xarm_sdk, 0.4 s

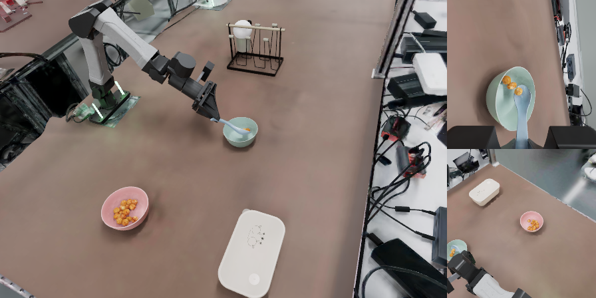R 507 -8 94, 84 4 -54, 54 -24 81, 14. Camera 878 -592 733, -35 56 -76, 91 41 -11
arm.set_servo_cartesian([506.5, -7.5, 94.1, 124.0, -13.2, 84.2])
arm.set_gripper_position(157)

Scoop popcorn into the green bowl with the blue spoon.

arm.set_servo_cartesian([510.2, -12.2, 100.1, 122.5, 9.3, 97.3])
arm.set_gripper_position(0)
